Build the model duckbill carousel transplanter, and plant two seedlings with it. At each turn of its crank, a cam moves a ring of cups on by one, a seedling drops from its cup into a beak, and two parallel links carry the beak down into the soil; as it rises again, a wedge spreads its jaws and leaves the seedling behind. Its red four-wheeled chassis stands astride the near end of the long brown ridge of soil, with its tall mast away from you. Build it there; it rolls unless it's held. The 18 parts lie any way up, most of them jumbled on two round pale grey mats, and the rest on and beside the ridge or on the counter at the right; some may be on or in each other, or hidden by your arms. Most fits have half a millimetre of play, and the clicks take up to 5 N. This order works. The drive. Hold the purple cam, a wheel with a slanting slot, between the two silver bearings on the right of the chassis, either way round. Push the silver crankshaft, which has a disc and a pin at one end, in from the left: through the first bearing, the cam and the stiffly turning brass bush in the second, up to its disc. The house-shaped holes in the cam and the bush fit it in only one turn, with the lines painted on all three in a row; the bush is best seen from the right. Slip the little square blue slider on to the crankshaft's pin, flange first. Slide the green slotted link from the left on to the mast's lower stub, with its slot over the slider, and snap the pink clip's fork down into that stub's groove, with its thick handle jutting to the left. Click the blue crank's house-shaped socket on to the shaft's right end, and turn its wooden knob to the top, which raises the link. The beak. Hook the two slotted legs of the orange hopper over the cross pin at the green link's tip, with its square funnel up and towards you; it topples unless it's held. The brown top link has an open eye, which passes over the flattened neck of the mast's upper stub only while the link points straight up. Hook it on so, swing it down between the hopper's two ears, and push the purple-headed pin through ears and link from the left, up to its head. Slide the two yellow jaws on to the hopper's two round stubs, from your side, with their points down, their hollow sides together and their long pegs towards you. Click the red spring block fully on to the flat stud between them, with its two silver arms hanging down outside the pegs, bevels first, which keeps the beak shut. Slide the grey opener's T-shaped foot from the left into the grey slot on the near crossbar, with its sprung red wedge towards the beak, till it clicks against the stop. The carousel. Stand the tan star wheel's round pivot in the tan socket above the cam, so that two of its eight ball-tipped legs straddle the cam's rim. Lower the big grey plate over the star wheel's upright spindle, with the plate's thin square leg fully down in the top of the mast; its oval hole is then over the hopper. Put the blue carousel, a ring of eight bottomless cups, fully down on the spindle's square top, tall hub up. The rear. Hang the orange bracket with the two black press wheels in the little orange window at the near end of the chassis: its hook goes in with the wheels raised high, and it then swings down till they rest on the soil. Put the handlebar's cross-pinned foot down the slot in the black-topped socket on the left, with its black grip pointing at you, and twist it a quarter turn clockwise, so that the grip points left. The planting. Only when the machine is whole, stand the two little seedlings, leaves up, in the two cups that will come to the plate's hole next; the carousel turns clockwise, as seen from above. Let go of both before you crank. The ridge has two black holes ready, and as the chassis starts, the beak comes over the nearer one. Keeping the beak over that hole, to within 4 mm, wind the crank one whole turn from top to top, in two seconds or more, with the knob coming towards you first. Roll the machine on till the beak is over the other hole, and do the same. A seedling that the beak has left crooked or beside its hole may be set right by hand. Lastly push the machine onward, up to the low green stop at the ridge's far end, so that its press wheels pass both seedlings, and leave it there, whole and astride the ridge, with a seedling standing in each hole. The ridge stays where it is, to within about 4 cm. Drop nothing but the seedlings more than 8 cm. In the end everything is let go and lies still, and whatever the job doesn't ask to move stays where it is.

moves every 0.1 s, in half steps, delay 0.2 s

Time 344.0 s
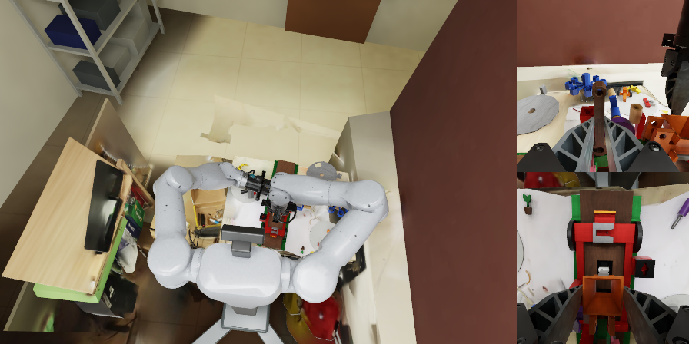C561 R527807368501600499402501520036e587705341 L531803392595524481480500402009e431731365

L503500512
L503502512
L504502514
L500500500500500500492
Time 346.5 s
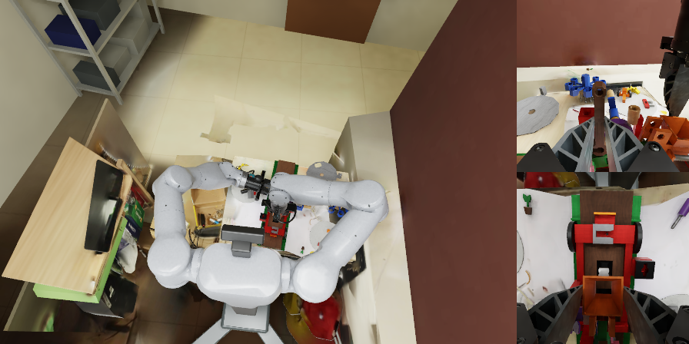C561 R527807368501600499402501520036e587705341 L531802392595523481480500402009e431731365

L505496511
L506496513
L507496515
L506496517
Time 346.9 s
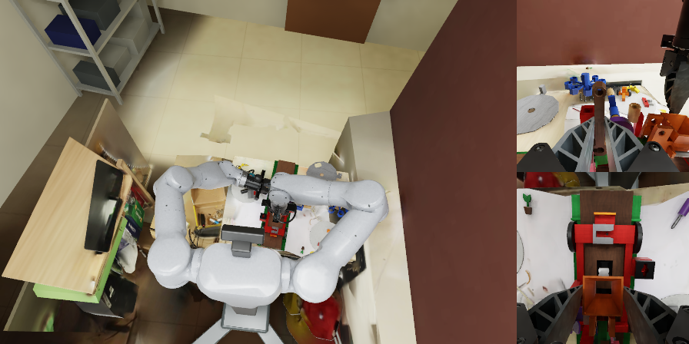C561 R527807368501600499402501520036e587705341 L531802392595524480479499402009e432731365

L506496517
L500500500500500500492
L500500500
hold
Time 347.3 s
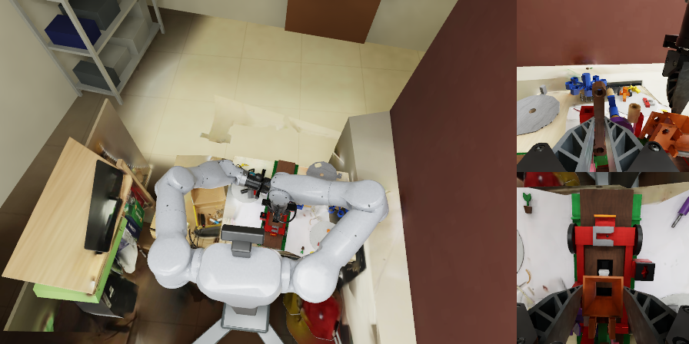C561 R527807369501600499402501520036e587705341 L531802393595524479479499402009e432732365

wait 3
L502500499
L505500496
L506500493
L504500494
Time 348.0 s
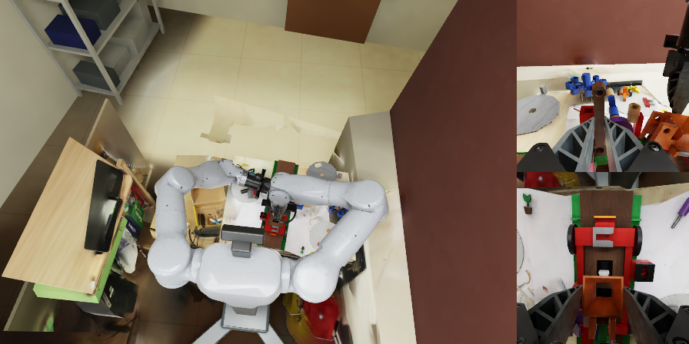C561 R527807368501600499402501520036e587705341 L531802393595524479479499402009e432732365

L500500496
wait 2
R502500504499500498490
R502502505497502497490
R502502505496504495490
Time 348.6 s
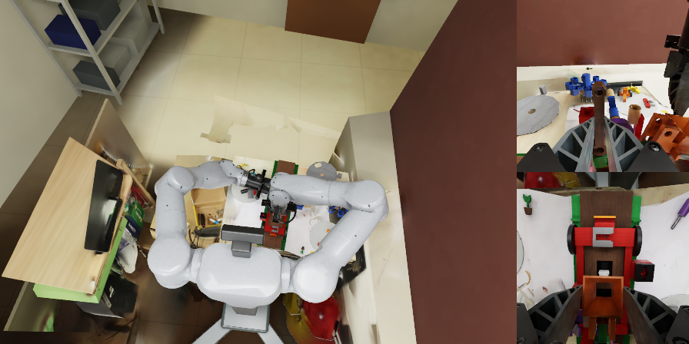C561 R527807368501600499402501520036e587706341 L531802393595524480479499402009e432732365

R502502505
R500502504
R500504504
R500506504
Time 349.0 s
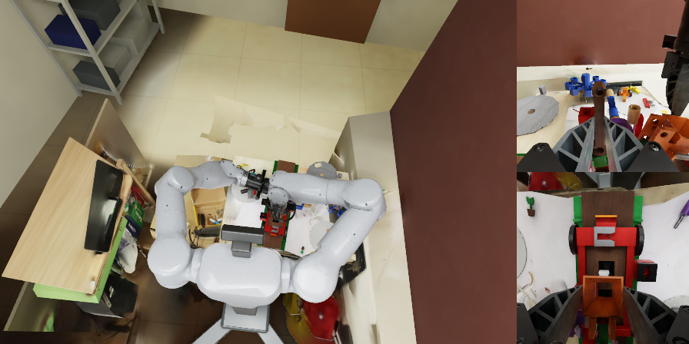C561 R527808368503600497402504521036e586706342 L531802393595524480479499402009e432732365

R502506504498500501490
R502504504
R502506505
R500506504
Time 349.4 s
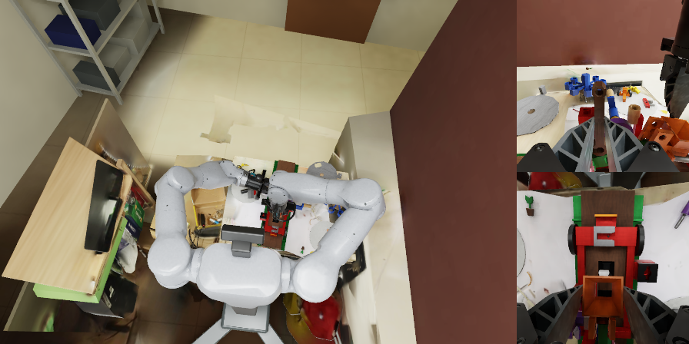C561 R527809369503600496402504520036e585706342 L531802393595524480479499402009e432732365

R502504504498500501490
R502502504
hold
hold
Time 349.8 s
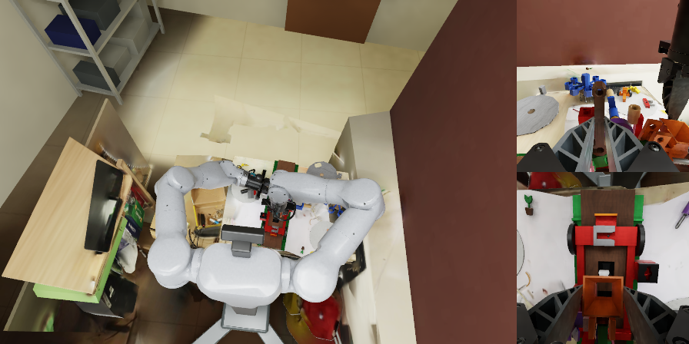C561 R527809369502600495402503520036e585707343 L531802393595524480479499402009e432732365

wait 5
L501500502
L502498505501500497492
L503498507
L503500507
L503500507
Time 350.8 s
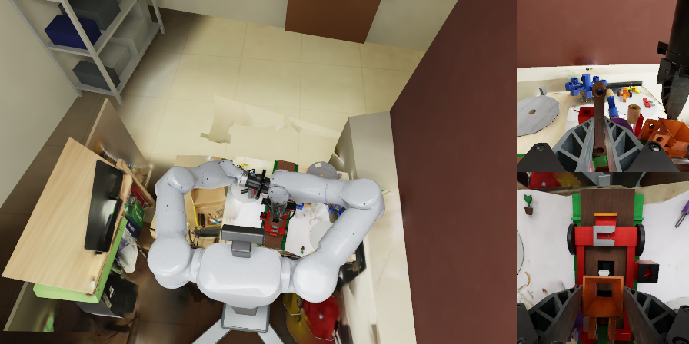C561 R527809369502600495402503521036e585707343 L531802393595523479479500402009e433732365

L504498509
L504498509
L504500509
L502500510
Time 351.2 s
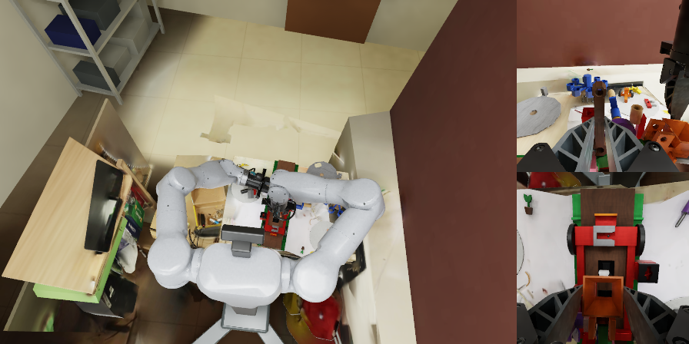C561 R527809369502600495402503521036e585707343 L532802394595523479479500402009e433733365

L504498509
L504498509
L504498509
L502498505
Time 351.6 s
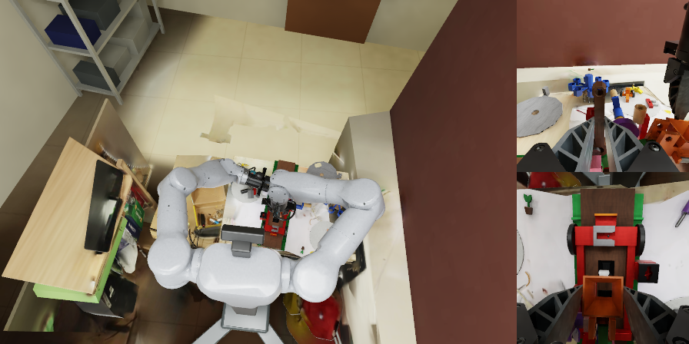C561 R527809369502600495402503521036e585707343 L532802396595523479479500402009e434734365

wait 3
L502498504
L502498505
L502498505
L502500504
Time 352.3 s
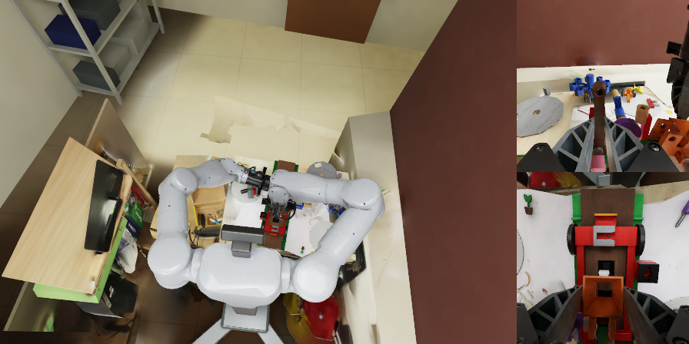C561 R527809369502600495402503521036e585707343 L532802396595523479479500402009e435734365

hold
hold
hold
hold
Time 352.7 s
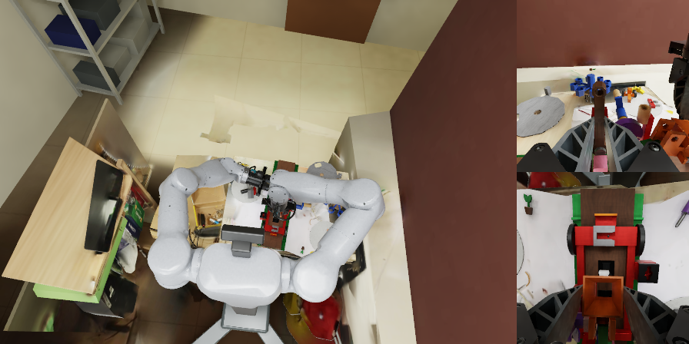C561 R527809369502600495402503521036e585707343 L532802397595523479479500402009e435734365

L500498500508498499492
L500498496518500496492
L497500493520500495492
L497500493522500495492
L496500491523500496492
L496498495513500499492
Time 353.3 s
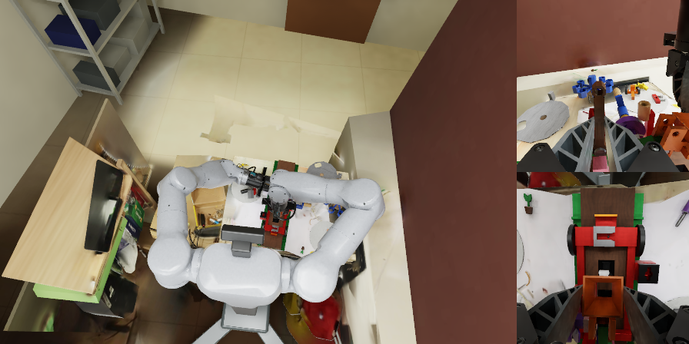C561 R527809370502600495402503521036e585707343 L532802396596523483479513403009e434733365

L496498495513500499492e479504496
L495500494520500495492e473508494
L495500494521498493492
L496500495512498497492
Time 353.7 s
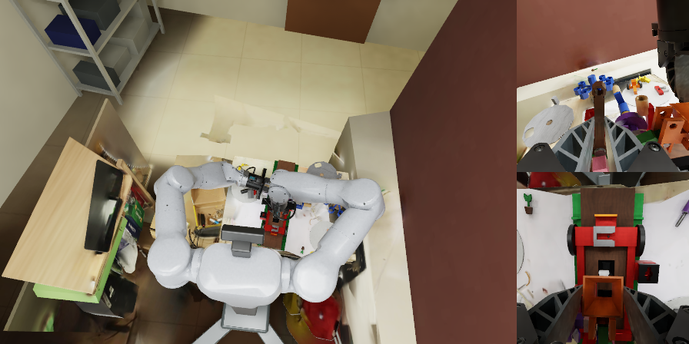C561 R527809370502600495402503521036e585707343 L532802395596523485479526406009e432731365

L496500495512500497492
L496502495520500495492e479512492
L495502494523500496492e474516490
L497500497512498497492
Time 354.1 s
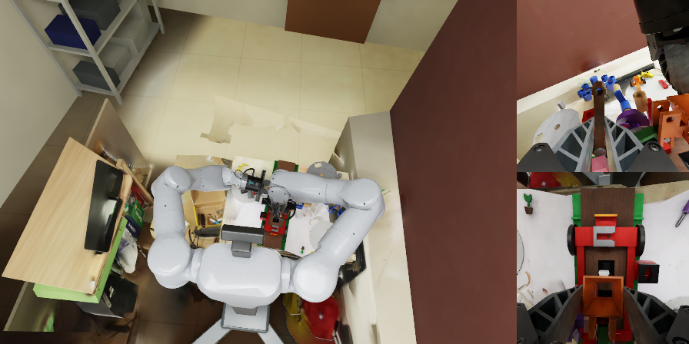C561 R527809370502600495402503521036e585707343 L532803394597522488480539410009e429732365

L497500497514500496492
L498502495520500495492
L498502495522498495492e477518488
L497500497512498497492e479520487
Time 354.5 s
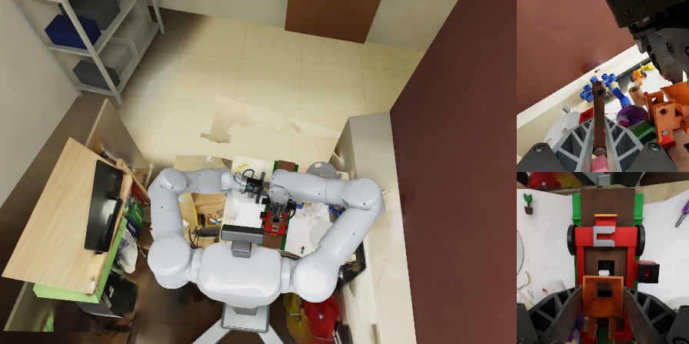C561 R527809370502600495402503521036e585707343 L531803393597521491481551416009e426734364

L497500497511498495492
L496502495519500494492
L498502495521498493492
L498502496514498496492
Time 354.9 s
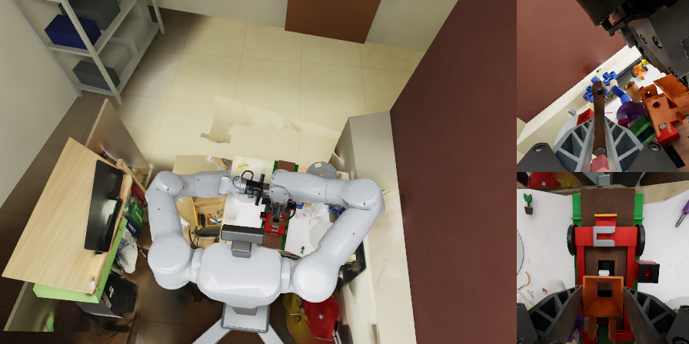C561 R527809370502600495402503521036e585707343 L531804392598519493483562423009e423736362

L499502498512500497492
L498502496520500495492
L498504496522500495492e485520487
L497502499512498497492e488516488
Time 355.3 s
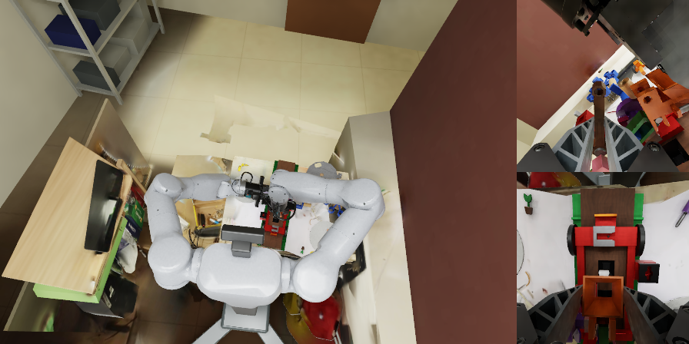C561 R527809370502600495402503521036e585707343 L531805391598517496485572432009e422738361

L497502499514498496492
L498504496520500495492
L498504496522498495492
L497502499514498496492
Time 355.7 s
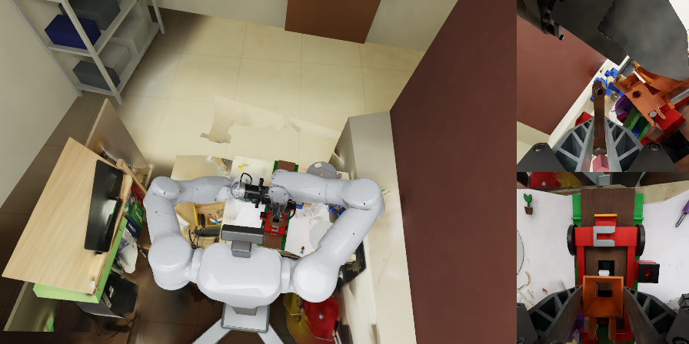C561 R527809370502600495402503521036e585707343 L531806390599515498486581442009e420741359

hold
hold
hold
hold
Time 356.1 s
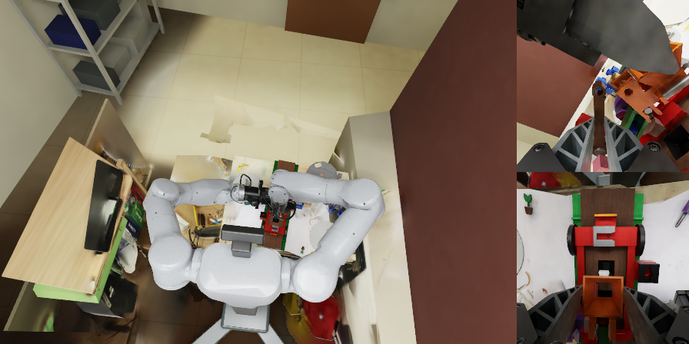C561 R527809370502600495402503521036e585707343 L531806390599513499488585449009e419743358

R500498500496500500490
R501498502492500501490
R500496504490500502490
R500496504487500501490
R502498504494500501490
R500498504494500501490
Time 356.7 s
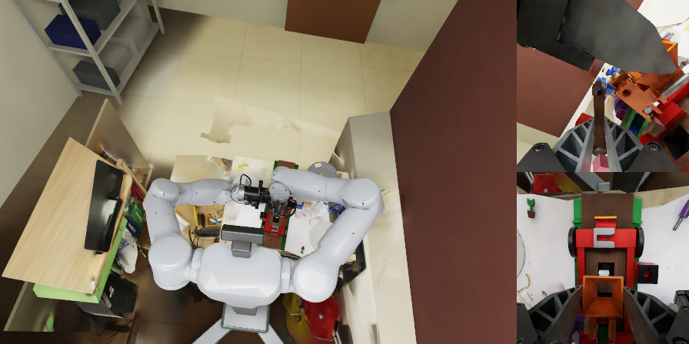C561 R527809370501599489402503520036e585707343 L531806389599513499488585449009e419743358

R500496504489500500490
R501496506487500501490
R501496506488500503490
R501496506488500503490
